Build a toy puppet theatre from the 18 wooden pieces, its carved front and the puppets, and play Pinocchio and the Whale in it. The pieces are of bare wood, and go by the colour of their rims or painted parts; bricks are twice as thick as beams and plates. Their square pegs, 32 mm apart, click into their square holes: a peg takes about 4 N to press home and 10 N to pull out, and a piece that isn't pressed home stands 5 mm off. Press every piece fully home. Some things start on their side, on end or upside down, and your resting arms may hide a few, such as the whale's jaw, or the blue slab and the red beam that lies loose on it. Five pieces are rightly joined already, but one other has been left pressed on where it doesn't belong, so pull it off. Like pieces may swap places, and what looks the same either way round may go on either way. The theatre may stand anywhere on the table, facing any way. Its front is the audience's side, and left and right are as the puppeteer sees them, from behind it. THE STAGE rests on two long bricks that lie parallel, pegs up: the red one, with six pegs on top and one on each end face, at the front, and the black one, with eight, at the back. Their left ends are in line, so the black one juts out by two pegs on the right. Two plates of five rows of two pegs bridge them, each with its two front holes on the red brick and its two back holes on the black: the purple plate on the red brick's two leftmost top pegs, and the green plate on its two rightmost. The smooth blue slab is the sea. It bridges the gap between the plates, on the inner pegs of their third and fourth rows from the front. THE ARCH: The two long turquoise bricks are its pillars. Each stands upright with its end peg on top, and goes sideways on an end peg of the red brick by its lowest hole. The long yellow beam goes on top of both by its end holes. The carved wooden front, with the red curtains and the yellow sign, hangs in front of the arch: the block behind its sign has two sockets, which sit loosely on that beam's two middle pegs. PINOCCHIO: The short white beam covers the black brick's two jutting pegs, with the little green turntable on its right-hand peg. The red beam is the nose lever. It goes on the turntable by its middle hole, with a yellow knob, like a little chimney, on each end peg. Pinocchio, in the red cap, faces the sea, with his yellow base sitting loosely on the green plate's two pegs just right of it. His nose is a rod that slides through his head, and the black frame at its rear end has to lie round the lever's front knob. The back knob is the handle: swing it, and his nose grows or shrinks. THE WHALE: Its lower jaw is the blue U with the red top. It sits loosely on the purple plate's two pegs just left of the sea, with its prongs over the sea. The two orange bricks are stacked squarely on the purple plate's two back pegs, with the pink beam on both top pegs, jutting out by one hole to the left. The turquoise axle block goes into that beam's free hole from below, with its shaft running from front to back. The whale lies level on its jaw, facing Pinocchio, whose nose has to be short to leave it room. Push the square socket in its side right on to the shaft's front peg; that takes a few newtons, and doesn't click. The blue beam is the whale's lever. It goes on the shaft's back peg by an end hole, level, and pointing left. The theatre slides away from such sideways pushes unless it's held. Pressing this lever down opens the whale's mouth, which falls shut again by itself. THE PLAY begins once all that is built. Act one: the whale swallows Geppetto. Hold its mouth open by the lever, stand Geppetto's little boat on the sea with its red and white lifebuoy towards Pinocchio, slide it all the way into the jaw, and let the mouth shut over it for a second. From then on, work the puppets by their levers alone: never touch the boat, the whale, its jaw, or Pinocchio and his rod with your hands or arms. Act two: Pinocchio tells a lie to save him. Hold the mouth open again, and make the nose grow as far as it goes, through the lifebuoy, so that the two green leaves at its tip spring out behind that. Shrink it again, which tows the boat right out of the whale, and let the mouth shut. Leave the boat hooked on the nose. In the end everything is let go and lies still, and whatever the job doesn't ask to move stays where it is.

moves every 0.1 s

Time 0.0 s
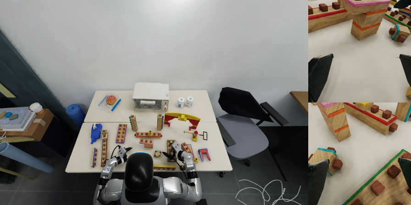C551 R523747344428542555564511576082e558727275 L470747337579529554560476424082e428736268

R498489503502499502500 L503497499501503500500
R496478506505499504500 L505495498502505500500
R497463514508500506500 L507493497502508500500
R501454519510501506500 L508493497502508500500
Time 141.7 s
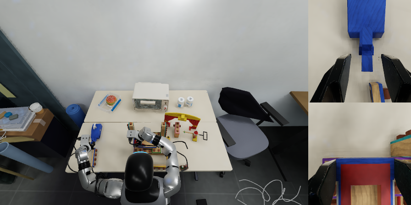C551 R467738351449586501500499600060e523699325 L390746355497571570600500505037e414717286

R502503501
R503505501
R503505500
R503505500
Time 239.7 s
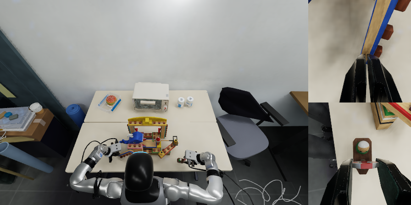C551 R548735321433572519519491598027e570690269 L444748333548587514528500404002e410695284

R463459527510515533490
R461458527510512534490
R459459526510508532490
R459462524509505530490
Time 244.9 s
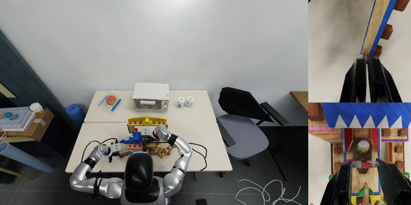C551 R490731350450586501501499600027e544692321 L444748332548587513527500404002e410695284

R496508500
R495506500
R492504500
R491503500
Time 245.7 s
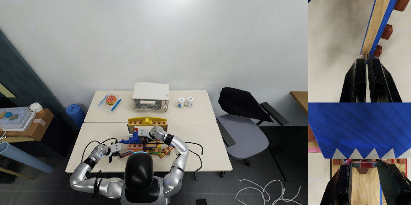C551 R485733350450586501500499600027e539693323 L444748332548587513527500404002e410695284

R493500500
R492500500
R493500499
R494500499
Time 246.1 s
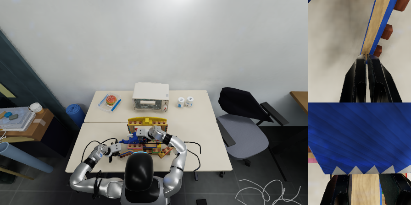C551 R482733351450587501501499600027e537693323 L444748332548587513527500404002e410695284

R495500499500499500490
R495499499
R497499499
R498499499
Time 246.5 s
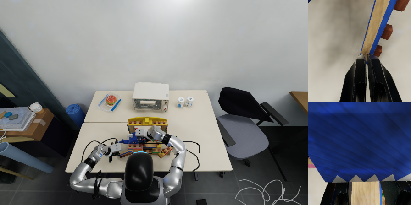C551 R481733351450587501501499600027e537693324 L444748332548587513527500404002e410695284

hold
hold
R499500500500500500514
R500500500500500500513
R500500500500500500509
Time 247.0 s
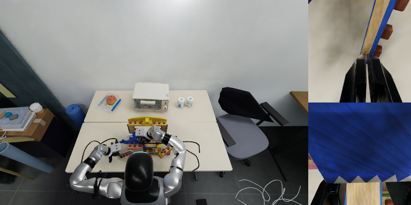C551 R481733350450587501500499600038e537693324 L444748332548587513527500404002e410695284

hold
R506498500
R512496499
R515494499
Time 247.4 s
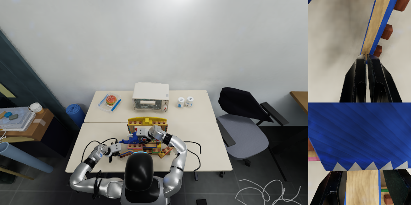C551 R484732351450587502501499600039e538692323 L444748332548587513527500404002e410695284

R515494498
R513489495
R512484492
R511481490 L497494500
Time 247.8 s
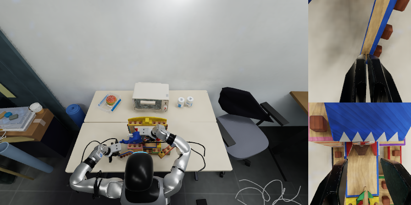C551 R489728350450587503501498600039e542690321 L444748332548587514527500404002e410694284

R510480489 L494488501
R512479489504494496500 L493483501
R515478488508489491500 L495481501
R522477485514482484495 L495480502
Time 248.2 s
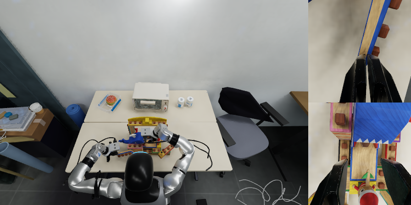C551 R493718346455589505491490599038e546683318 L441743332547588513526500404002e410691283

R528479484516479479495 L496479502
R534488478515475476500 L498479502
R537497474513472474500 L499479502
R536512469505471475500 L500481502
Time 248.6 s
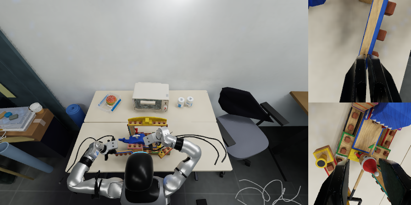C551 R505713339478597512458479588034e551675312 L440737332547587513526500403002e410688282

R532523466498471476500 L500484501
R525529471493475481500e509498488 L501486501
R520531477491478486500e506499492 L501487501
R512526486492483492500 L502487501
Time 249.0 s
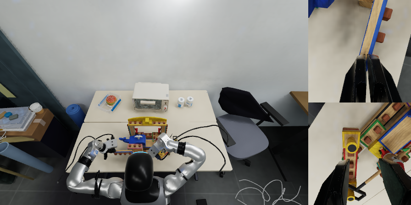C551 R513720330496600505430493571034e555674308 L440732332547587513526500403002e411687282

R507523490493487495500 L502488501
R504514496496493498500 L503486501
R503508498498498499500 L505484500
R502505499e499496498 L504488500
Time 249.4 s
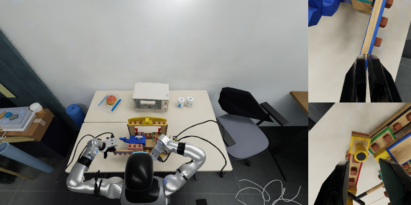C551 R514724329498600502423497564034e555675308 L442727332548587513526500404002e411686282

R502504499e499496498 L501494500
R503504498497501500500
R503505498496502500500
R502502500
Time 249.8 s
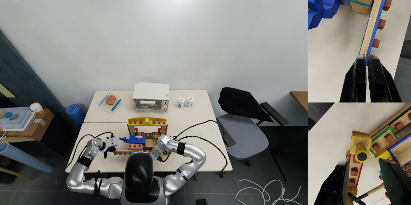C551 R515725329498600501423498564034e555675307 L442727332548587513526499404002e411686282

L500499502
hold
hold
hold
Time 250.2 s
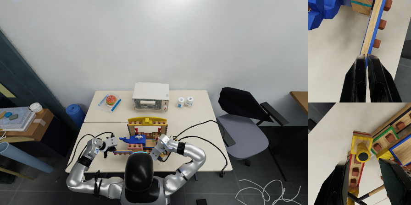C551 R515725329499600500424499565034e555675307 L442727332548587513526500404002e411687282

hold
R500505500
R500511499
R500517499
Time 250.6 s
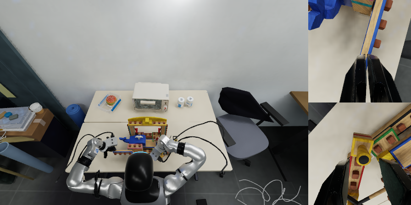C551 R515727328498600500424499565034e555675308 L442727332548587513527500404002e411687282

R500519500
R500518501
R500517501
R501511500501499499486
